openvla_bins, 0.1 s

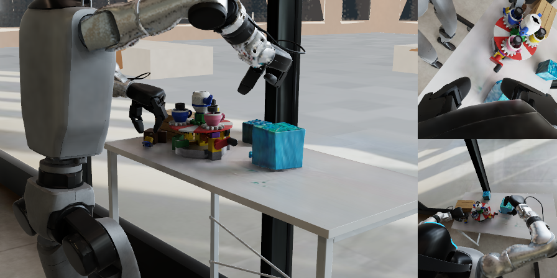R 84 -115 1275, -47 65 60, 36 -48 80, 40, tips -27 54 126, -27 101 119, -53 38 50. L -156 -23 1555, 0 100 9, 87 4 -49, 36, tips 22 60 122, 25 101 125, 50 39 48. Camera 372, 1 -97 -22

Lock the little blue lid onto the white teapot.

128 128 128 128 128 128 120 128 128 128 128 128 128 128 128 128 128 131 128 128 128 128 115 128 128 128 128 128 128 128 128 128
